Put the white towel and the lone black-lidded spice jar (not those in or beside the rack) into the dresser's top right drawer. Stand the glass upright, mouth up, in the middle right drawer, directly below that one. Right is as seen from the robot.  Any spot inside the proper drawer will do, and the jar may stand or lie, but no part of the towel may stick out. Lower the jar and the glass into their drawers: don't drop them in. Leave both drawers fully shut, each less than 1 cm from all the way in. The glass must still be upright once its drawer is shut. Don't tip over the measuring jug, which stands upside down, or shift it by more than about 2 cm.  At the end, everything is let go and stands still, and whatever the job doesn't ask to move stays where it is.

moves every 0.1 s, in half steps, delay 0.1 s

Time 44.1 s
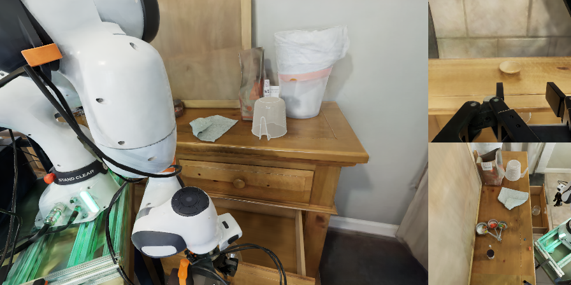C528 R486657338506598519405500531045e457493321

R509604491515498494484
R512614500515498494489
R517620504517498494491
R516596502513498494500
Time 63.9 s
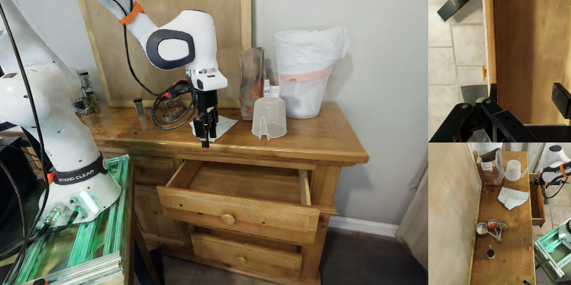C528 R488574397499600497539503592064e399438371

R470460580497554504495
R475476556497540506500
R475484558497538506500
R472490564497542506500
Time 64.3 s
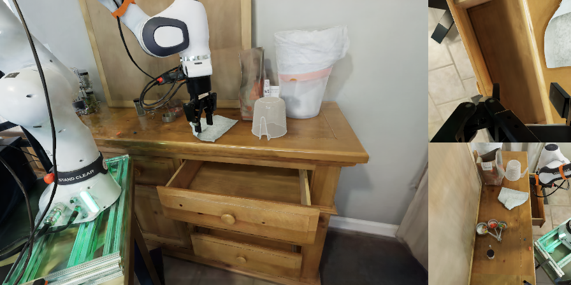C528 R484569409500600499559501581059e393438371

R477496555497534506500
R472498566497534506500
R471502572497538506500
R474502564497534506500
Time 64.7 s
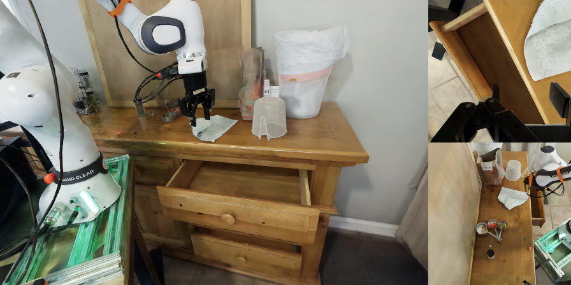C528 R481568418500600500574500567059e392438373

R473508570497536506500
R472512578497540506500
R476514567497534506500
R477524571497534506500
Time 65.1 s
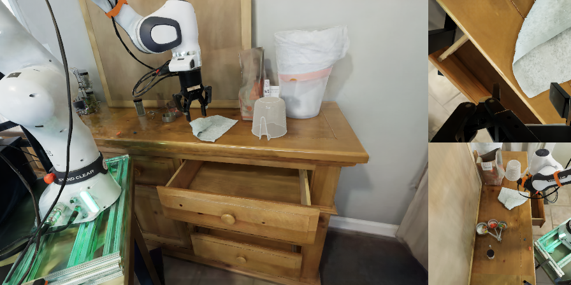C528 R477567428501600500585499552059e391438374

R481532571499536506500
R483536571499534506500
R489534556499524506500
R490534550499520508500
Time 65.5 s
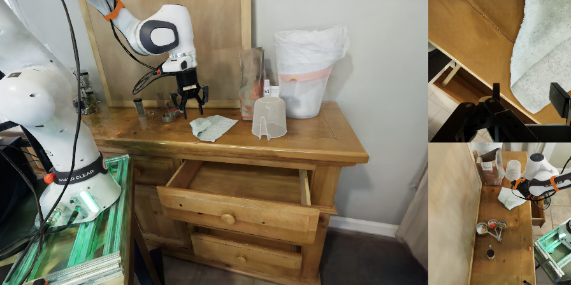C528 R474569436503600500593498537059e393438377

R494532545499518508500
R493532543499516506500
R493530541499514506500
R495530537499512506500
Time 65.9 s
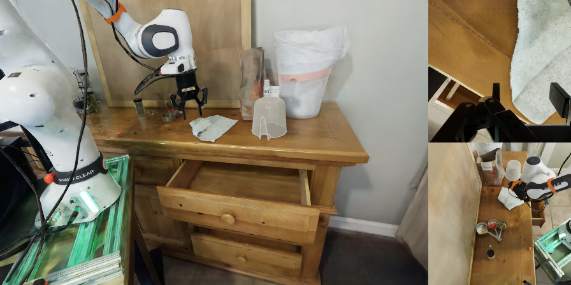C528 R472571440503600500596497529059e395438378

R496528535499510506500
R496526533499510506500
R496526531499510506500
R498526529499508506500
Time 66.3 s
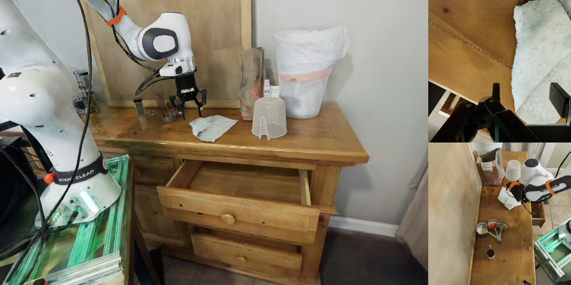C528 R471573443503600501597497523059e397438380

R499522524497504506500
R501520520497502506500
R502518516497500506500
R504518514497500506500
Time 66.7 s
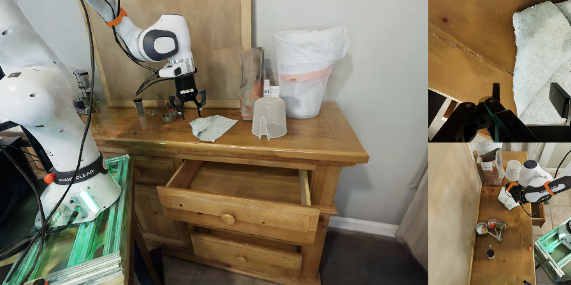C528 R471574444503600501598497521059e398438380

R504518514497498506500
R504516514497498506500
R503516510497498506500
R502514504497500504500
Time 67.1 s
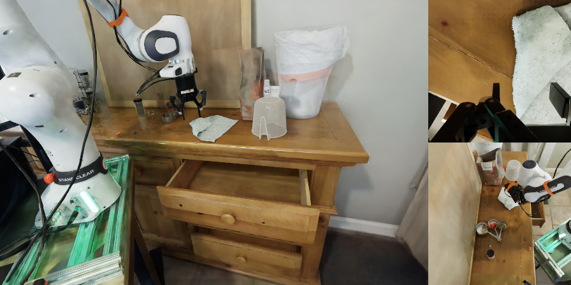C528 R471574446502600501598498521059e400439381

R502510500
R500504498
R498498496
R498496496
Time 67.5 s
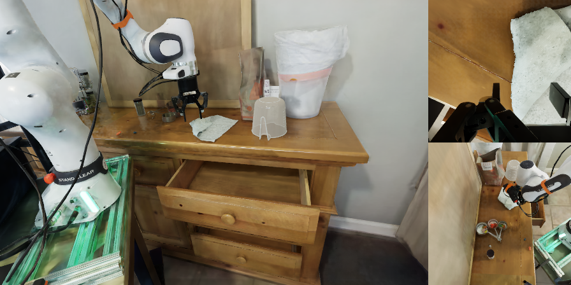C528 R471576447500600500598500521059e404439382

R497494494
R497494494
R497494494
R499494496
